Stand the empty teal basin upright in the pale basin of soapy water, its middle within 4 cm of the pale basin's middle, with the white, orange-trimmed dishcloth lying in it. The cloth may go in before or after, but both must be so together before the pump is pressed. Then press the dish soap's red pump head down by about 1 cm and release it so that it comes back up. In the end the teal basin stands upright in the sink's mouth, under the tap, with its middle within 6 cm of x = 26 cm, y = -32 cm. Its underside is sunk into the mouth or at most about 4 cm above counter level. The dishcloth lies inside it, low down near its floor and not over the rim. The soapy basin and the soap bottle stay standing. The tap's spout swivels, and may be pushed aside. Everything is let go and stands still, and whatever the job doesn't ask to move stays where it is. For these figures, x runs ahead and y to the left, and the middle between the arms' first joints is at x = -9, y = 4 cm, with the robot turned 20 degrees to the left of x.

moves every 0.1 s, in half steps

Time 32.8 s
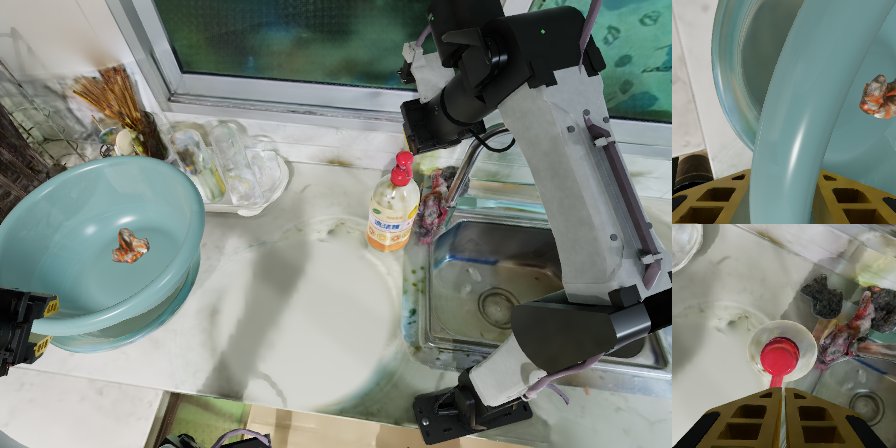C557 R536602356485588546595499532000 L404627293497591542514458590025

L463506501499484504490
L463508499497484503490
L463510501497484503490
L467510498497486503490
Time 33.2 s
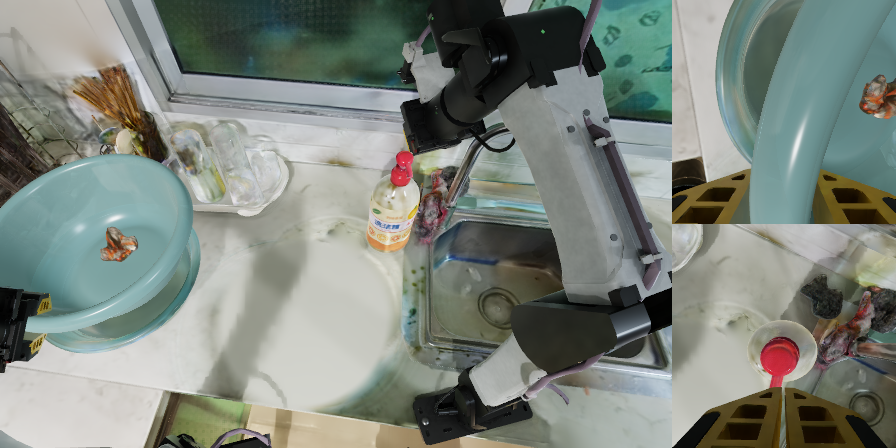C557 R536602356485588546595499532000 L401627294494590542508458590025

L474508498497490503490
L478508497497492503490
L482508498497494503490
L482508498495496503490
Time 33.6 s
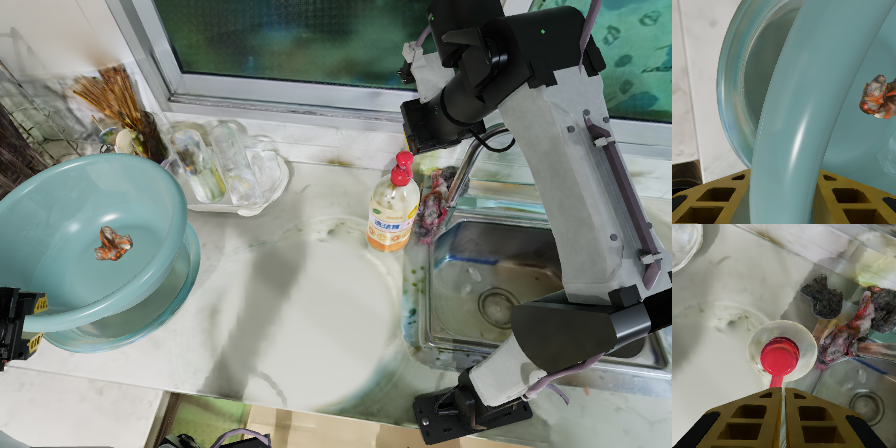C557 R536602356485588546595499532000 L400627294493590542506458590025

L483508496
L486508497
L488504497
L494500499
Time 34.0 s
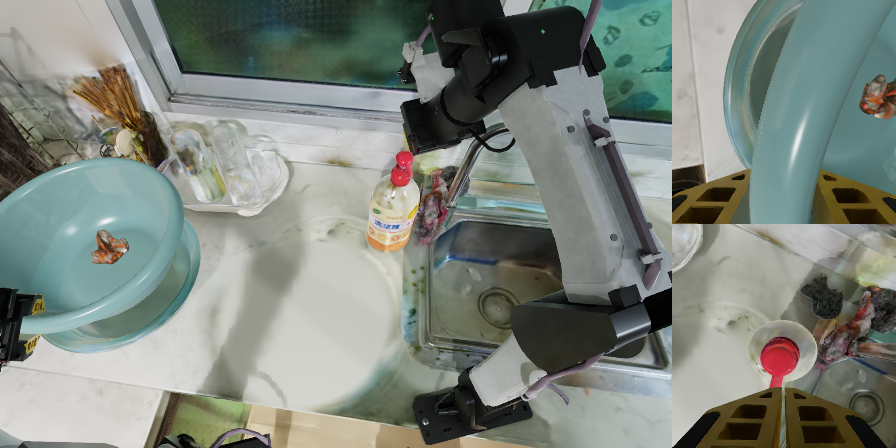C557 R536602356485588546595499532000 L398628294492591540505460591025

hold
hold
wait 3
L498516501502500500490
L498534501504500499490
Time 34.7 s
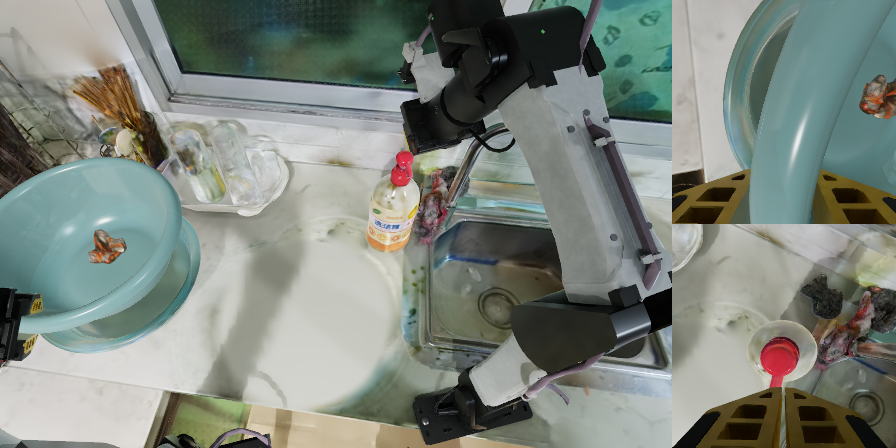C557 R536602356485588546595499532000 L397629294490591541506459591025

L500556498
L509564498503502495490
L512542501505502497490
L514534501505504497490
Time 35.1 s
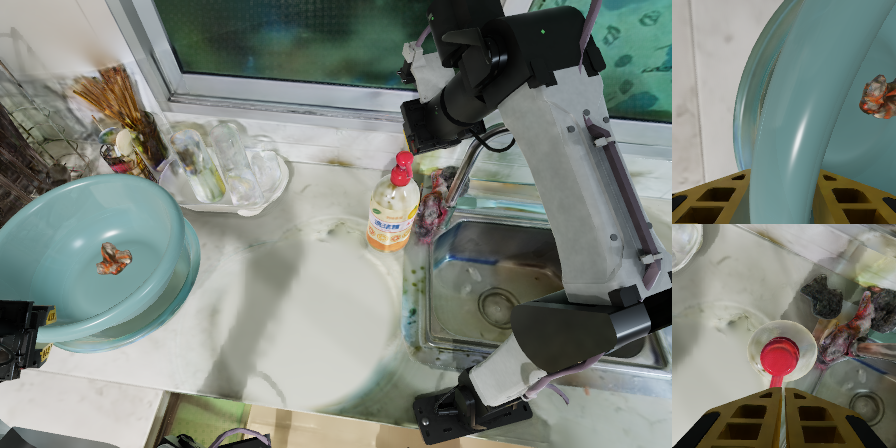C557 R536602356485588546595499532000 L395640293491591540504460592025

L514528503507504498490
L514522501506504499490
L515520499504504499490
L512516501
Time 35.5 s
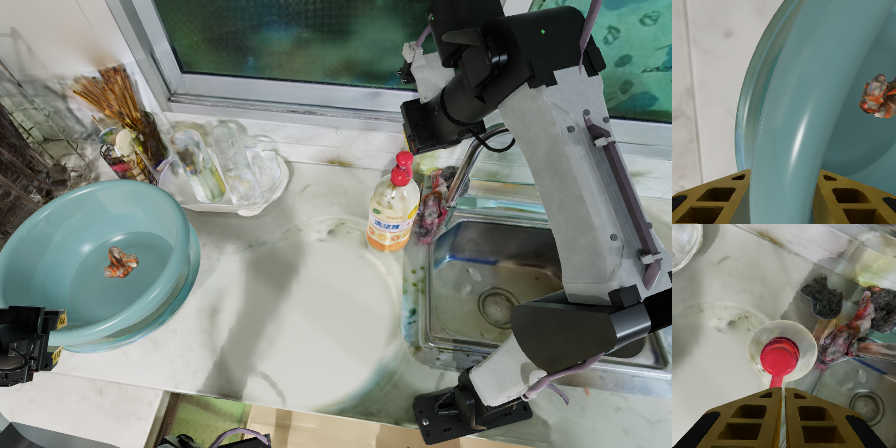C557 R536602356485588546595499532000 L396645294492591541504459591025

L510514500
L508512500
L506512499
L506514499
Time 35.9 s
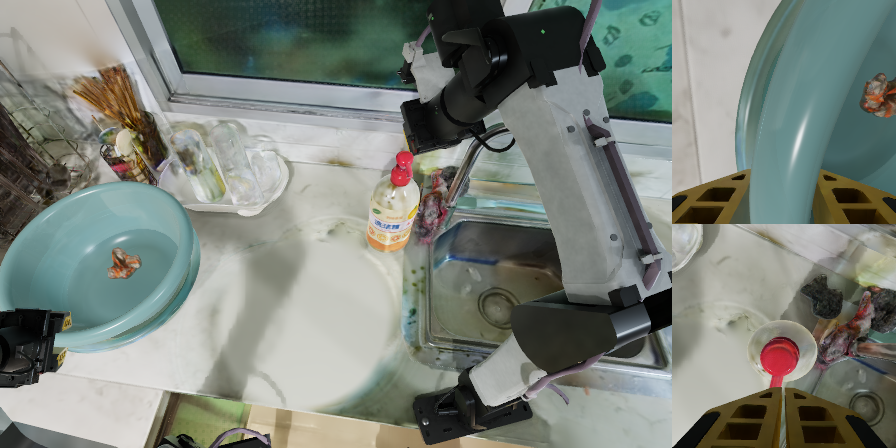C557 R536602356485588546595499532000 L396647294492590542505458591025

L506518499
L506520499
L506516499
L507512498
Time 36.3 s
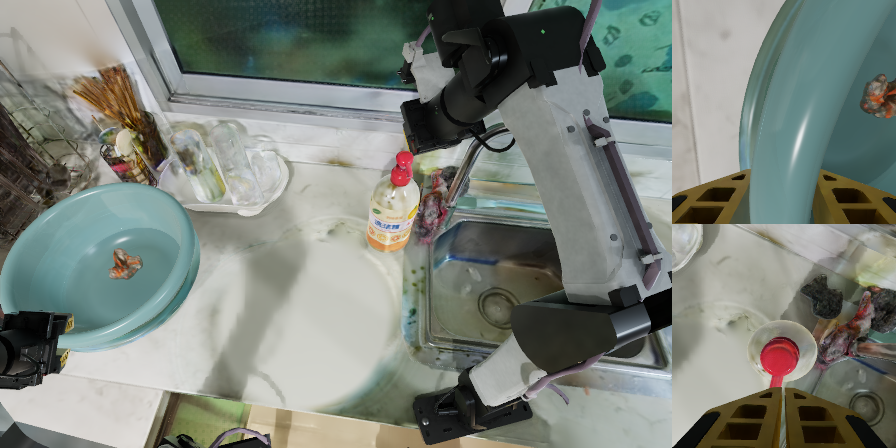C557 R536602356485588546595499532000 L396648294491590543506457590025

L508510500500500498540
L508508500500500498540
L509508498499500498529
L512512493
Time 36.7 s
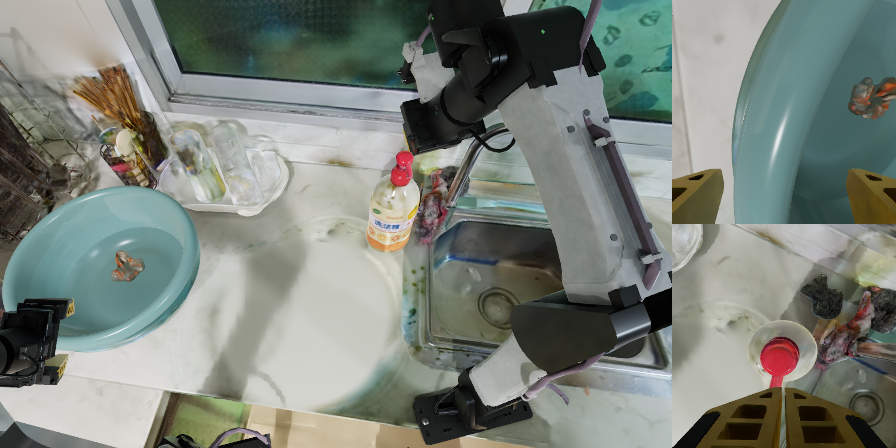C557 R536602356485588546595499532000 L396648295491589545506456589063

L510512492
L508508494
L505504495
L503502495
